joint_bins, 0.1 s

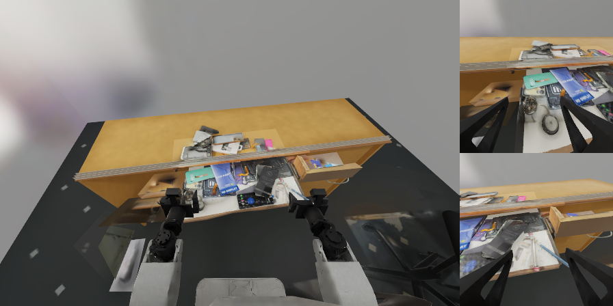R joints 31 -3 -2 126 -5 -27 0, 442 -235 107, 92 1 -38, 0 -100 -3, 89. L joints -31 4 3 -127 5 26 1, 444 241 122, 94 -3 -34, -2 -100 2, 89. Torso joints -345. Base. Camera 160 59 725, 63 0 -77, 0 -100 0

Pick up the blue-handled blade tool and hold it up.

128 128 128 128 128 128 128 252 128 128 128 128 128 128 128 253 128 132 129 127
